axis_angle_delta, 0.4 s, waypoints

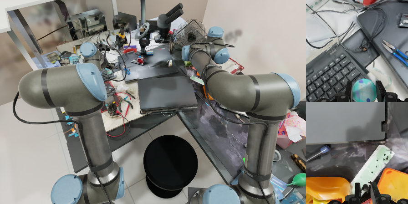R 739 -311 82, 1 0 -100, 99 14 1, 18. L 740 294 93, 49 -8 -87, -16 -99 0, 37. Camera -98 -27 965, 56 2 -83, 6 -100 2

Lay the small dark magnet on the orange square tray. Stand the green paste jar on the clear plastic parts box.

right position: 6.2 -3.1 0.0; rotation: -0.14 0.82 -0.56 0.6; gripper: 0.0
left position: -0.6 11.0 1.0; rotation: 0.00 -0.01 1.00 11.6; gripper: 0.0
